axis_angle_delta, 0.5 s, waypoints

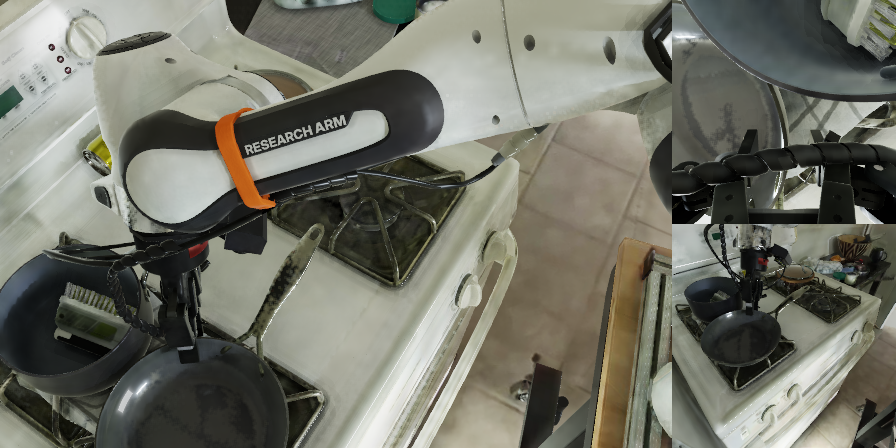R 643 235 87, -19 41 -89, 40 -80 -45, 42. Camera 380 452 785, 20 -51 -84, -93 -36 0

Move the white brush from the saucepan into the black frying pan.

position: 3.2 -1.4 8.0; rotation: -0.66 -0.47 -0.58 22.0; gripper: 4.2
